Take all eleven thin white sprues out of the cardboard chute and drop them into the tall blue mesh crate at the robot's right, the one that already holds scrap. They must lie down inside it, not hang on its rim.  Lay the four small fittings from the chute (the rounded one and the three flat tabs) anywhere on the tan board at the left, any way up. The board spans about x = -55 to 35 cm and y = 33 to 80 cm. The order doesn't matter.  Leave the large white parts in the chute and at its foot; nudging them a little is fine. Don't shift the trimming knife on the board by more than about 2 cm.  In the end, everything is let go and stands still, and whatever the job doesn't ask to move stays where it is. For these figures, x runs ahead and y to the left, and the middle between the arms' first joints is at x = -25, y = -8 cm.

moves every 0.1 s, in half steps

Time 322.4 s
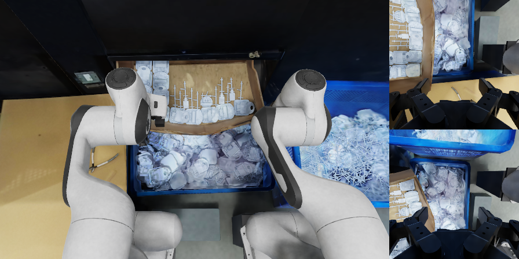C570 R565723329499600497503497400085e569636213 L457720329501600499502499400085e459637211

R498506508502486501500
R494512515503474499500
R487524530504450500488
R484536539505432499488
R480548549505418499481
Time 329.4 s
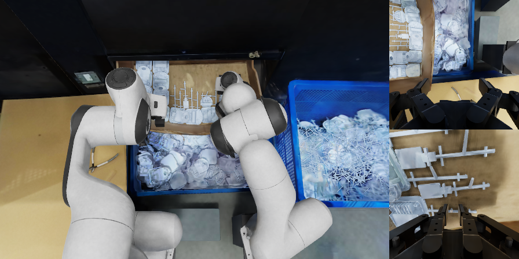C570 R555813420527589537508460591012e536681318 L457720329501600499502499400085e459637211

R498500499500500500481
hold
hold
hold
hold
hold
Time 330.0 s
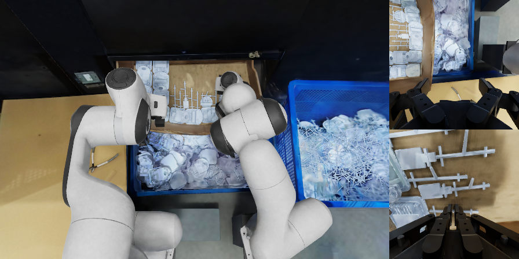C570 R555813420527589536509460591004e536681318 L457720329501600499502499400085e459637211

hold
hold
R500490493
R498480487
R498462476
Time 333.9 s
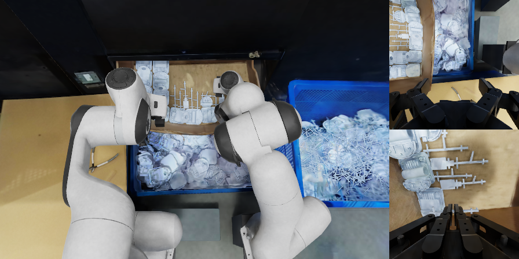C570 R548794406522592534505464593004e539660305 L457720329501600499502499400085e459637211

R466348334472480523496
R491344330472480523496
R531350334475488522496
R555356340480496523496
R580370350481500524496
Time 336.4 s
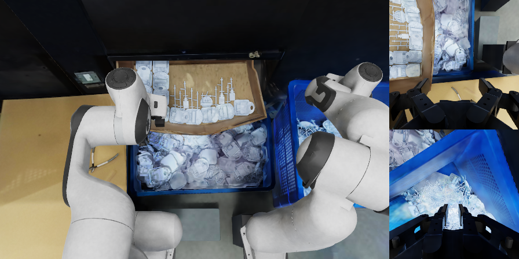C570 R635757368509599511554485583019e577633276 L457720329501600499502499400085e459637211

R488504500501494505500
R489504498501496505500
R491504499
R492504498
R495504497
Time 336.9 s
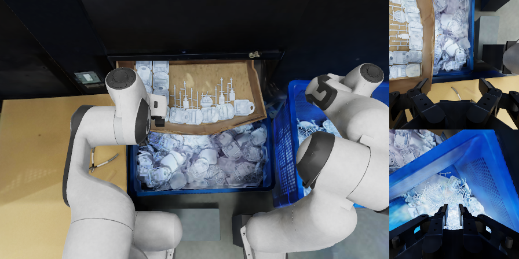C570 R634757368507599513553486584020e577633276 L457720329501600499502499400085e459637211

R496502495
R498502496
R498500496
hold
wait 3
R474496496500494500500
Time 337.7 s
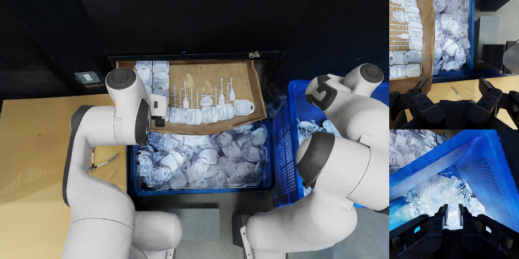C570 R634758368507599512553486584020e577633276 L457720329501600499502499400085e459637211

R452492495502490501500
R407486492502480501500
R373478487503472502500
R343468482506466501500
R328462477508466502500
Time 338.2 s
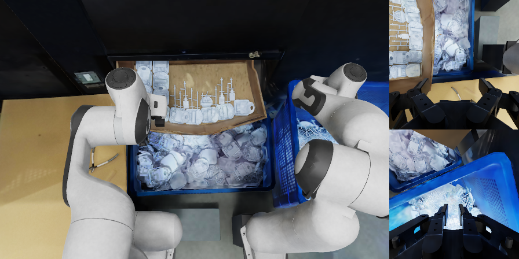C570 R617758368503599511540488591020e575632272 L457720329501600499502499400085e459637211

R325460473509466501500
R326460472509468501500
R329468478509466501500
R333478485511464502500
R338498502512466500500
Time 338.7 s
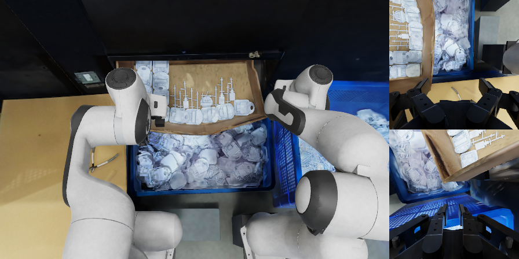C570 R585754366498599514518487597020e573629261 L457720329501600499502499400085e459637211

R344516517514470496500
R353540536515476495500
R363562554516482493500
R379586575517486491500
R393604590517488491500
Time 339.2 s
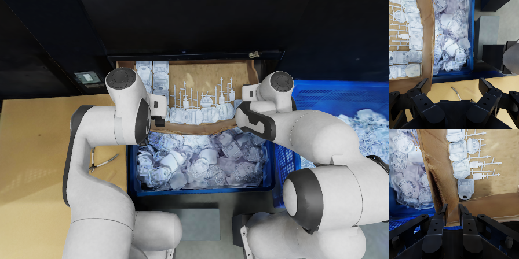C570 R558761371498597523501477597020e567631268 L457720329501600499502499400085e459637211

R409614611518488490500
R419618624518488490500
R434618640520496493500
R445616649522504499500
R464610655524510503500
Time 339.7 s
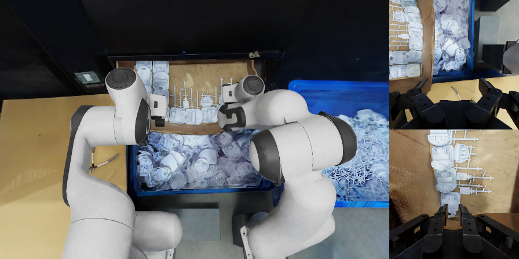C570 R546781390500595532494468594020e555643293 L457720329501600499502499400085e459637211

R478604659525512505500
R492594651525512505500
R499584643522512506500
R500568626520510505500
R495554611519510507500
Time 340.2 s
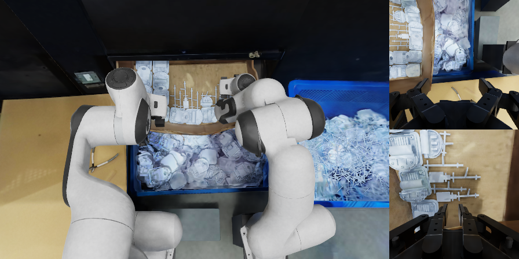C570 R546797412501591542500458591020e552662312 L457720329501600499502499400085e459637211

R491538590518508506500
R488526572515506506500
R487514550511504504500
R488504537510502503500
R488496528508502502500
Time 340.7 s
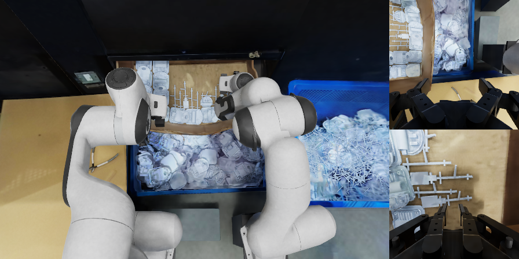C570 R546803420500589546503454589020e551670318 L457720329501600499502499400085e459637211

R487492522507502504500
R489492519507502504500
R490494517505502503500
R492496514
R494500510
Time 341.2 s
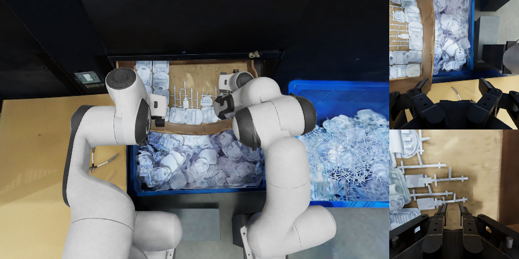C570 R546801422500588548504452588020e551670318 L457720329501600499502499400085e459637211

R496502507
R496502502
hold
hold
hold
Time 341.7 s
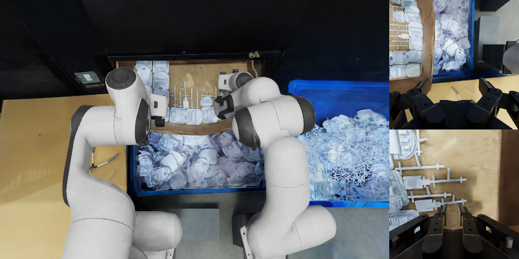C570 R545802423499587548505452587020e551671319 L457720329501600499502499400085e459637211

hold
hold
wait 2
R494504503500502500500
R485512510501504503500
R479524516501506503500
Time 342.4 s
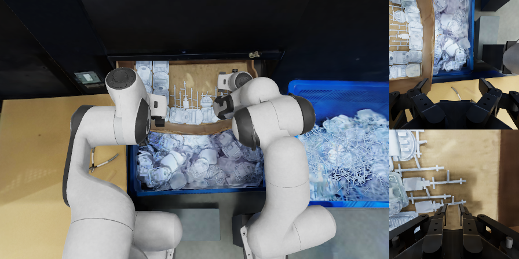C570 R544802423499587549506451587020e551672319 L457720329501600499502499400085e459637211

R478536522501506503500
R483542525
R490542524
R498534522
R500526519
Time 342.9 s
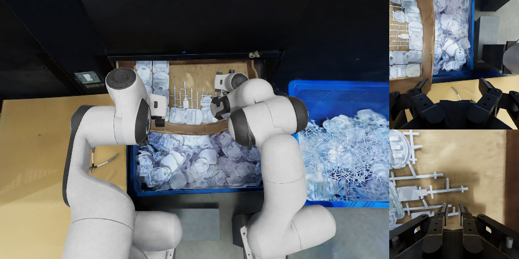C570 R541808426499587549507451587020e549678321 L457720329501600499502499400085e459637211

R502518515
R503512511
R505508508
R506506506
R507504504
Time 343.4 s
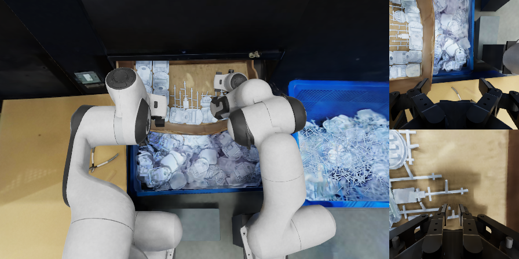C570 R541809427499587549507451587020e549680322 L457720329501600499502499400085e459637211

R505504503
R505504503
R505504503
R503502502498502499481
R500502500498502499481
R498500499498502499482
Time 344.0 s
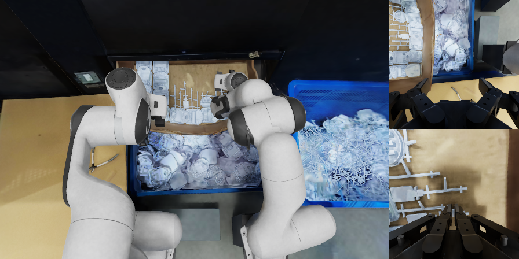C570 R541810428499587549508451587004e549680322 L457720329501600499502499400085e459637211

hold
hold
hold
hold
hold
hold
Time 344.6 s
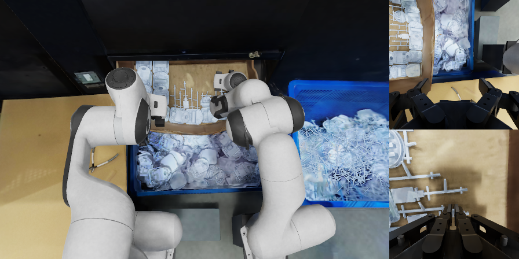C570 R541810428500587549508451587004e548680322 L457720329501600499502499400085e459637211

hold
R501490494
R501480487
R501464470
R501448452
R500436437
R500430426
R501442436
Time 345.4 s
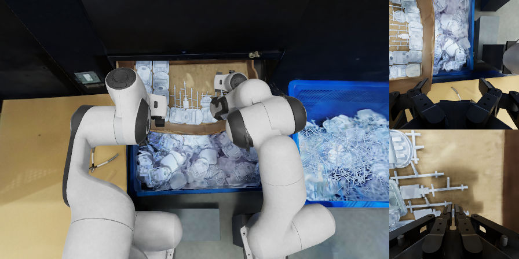C570 R541805423501587549508451587004e547675320 L457720329501600499502499400085e459637211

R500456449
R501470463
R502480473
R502484478
R500484481
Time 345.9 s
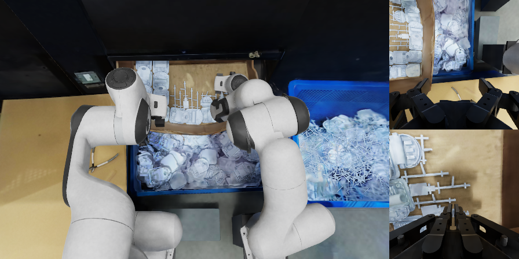C570 R541802420501588548508452587004e547670317 L457720329501600499502499400085e459637211

R499484483
R498484487
R498488492
R499494497
hold
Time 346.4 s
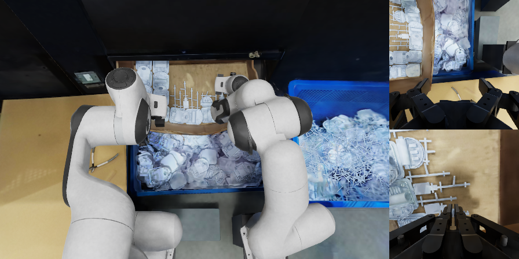C570 R541799418500587549509451587004e547668316 L457720329501600499502499400085e459637211

R499506502
R501506503
R501506503
R501506505
R501506505
